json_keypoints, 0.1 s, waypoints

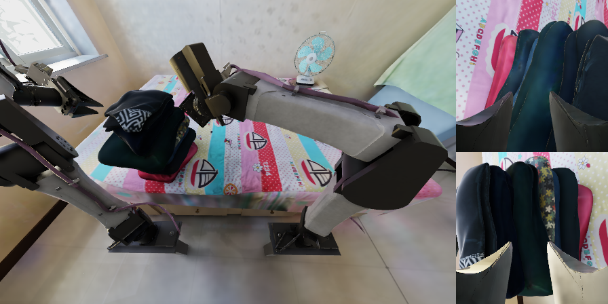R 302 115 335, 83 34 -43, -12 -65 -75, 39. L 372 515 311, 85 -18 -49, 17 -79 59, 40. Camera -86 -9 567, 67 1 -75, 1 -100 0
{"right": {"points": [201.4, 74.6, 387.0, 305.1, 134.6, 356.8, 298.0, 96.1, 313.0]}, "left": {"points": [270.4, 536.5, 370.0, 377.6, 490.9, 328.4, 367.2, 538.1, 293.0]}}

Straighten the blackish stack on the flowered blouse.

{"right": {"points": [191.0, 76.9, 370.3, 290.6, 139.9, 333.1, 283.9, 97.5, 291.4]}, "left": {"points": [254.2, 548.9, 379.5, 364.7, 517.9, 333.2, 349.2, 567.3, 302.4]}}
